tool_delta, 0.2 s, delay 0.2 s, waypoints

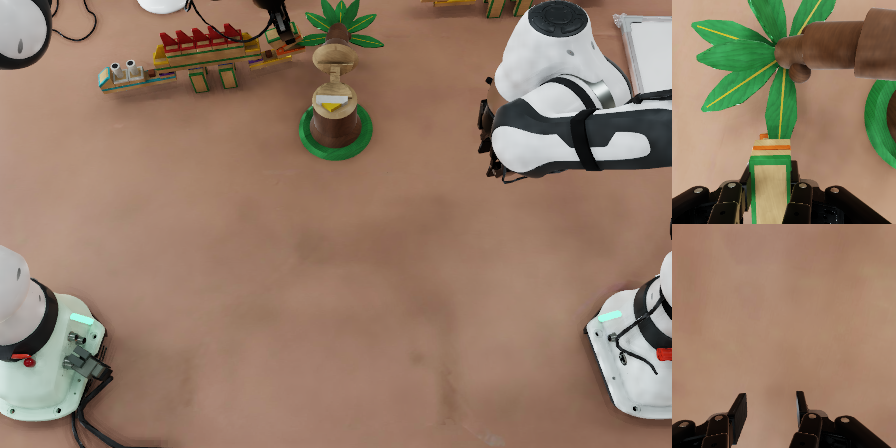R 254 885 504, 0 100 0, 19 0 -98, 46. L -121 948 852, 18 98 5, 27 0 -96, 32. Camera 1048, -2 92 40, 100 2 0

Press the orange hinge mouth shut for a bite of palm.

R500500500500500500499 L500500500500499500468
